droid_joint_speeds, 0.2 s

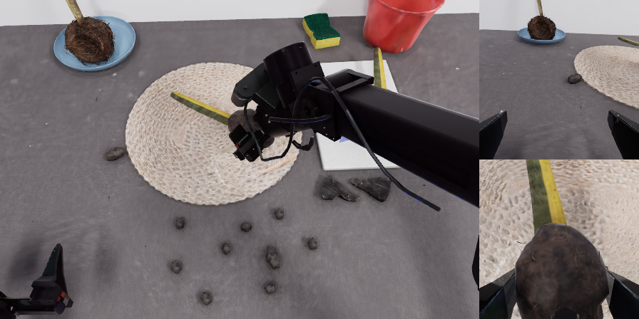R joints 27 120 94 -28 -9 -18, 468 -36 84, 42 42 -80, 73 -68 3, 67. L joints -1 2 0 -11 2 -3, 235 295 113, 97 -5 -24, -4 -100 6, 92. Camera 75 -4 602, 53 -1 -84, -3 -100 0

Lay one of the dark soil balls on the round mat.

[0.08, 0.33, 0.51, -0.31, -0.34, -0.51, 0.44, 0.00, 0.00, 0.00, 0.00, 0.00, 0.00, 0.00]
